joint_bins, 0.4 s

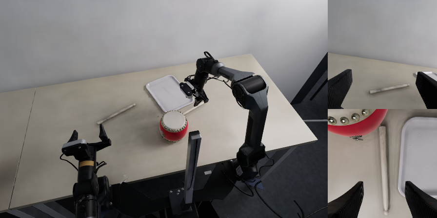R joints 17 111 -82 10 65 -99, 359 -172 106, 0 15 -99, 94 34 5, 60. L joints 1 -1 0 -7 6 -1, 184 300 227, 100 -1 0, -1 -99 13, 94. Camera -292 105 895, 61 -12 -78, -20 -98 0

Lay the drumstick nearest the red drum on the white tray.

116 155 124 146 126 99 119 128 128 128 128 128 128 255
